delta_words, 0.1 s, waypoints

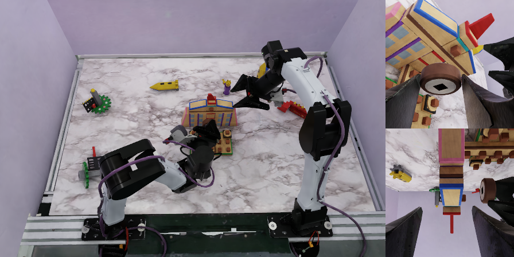R 157 787 574, -50 87 1, 2 2 -100, 64. L 51 824 484, -4 4 100, 59 -81 5, 51. Camera 944, 0 87 50, 100 0 0

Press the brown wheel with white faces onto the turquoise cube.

R left 1 near 5 tipnear 2 open 1 L right 5 up 15 away 15 tipaway 2 cw 1 tipright 5 close 40
